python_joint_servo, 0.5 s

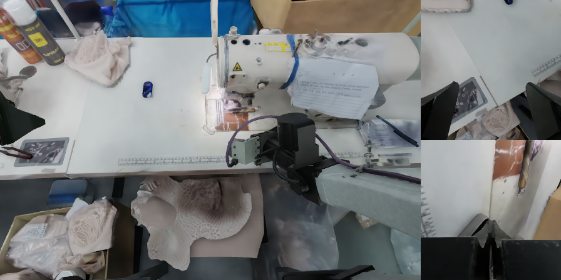R joints 16 94 33 19 -3 -83, 382 -163 28, 70 26 -66, 67 8 74, 0. L joints 37 93 83 -51 50 53, 356 383 204, 71 -42 -57, -50 -87 2, 87. Camera 99 16 569, 44 -3 -90, -3 -100 1
right.servo_j([0.287, 1.644, 0.581, 0.335, -0.054, -1.450])
right.gripper.move(0.000)
left.servo_j([0.653, 1.620, 1.441, -0.896, 0.869, 0.933])
left.gripper.move(0.087)

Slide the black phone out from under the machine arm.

right.servo_j([0.286, 1.596, 0.611, 0.192, -0.055, -1.447])
right.gripper.move(0.001)
